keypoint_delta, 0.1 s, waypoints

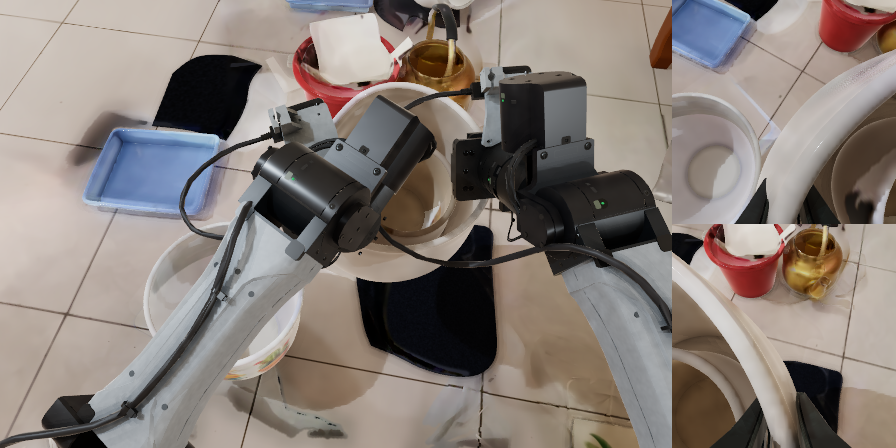R 170 487 402, -6 62 78, 100 -2 10, 15. L -27 504 356, -19 72 67, 94 -7 35, 14. Camera 968, 0 85 52, 100 0 0

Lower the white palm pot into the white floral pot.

R471497503519502499491503495 L470502494497502497524503506
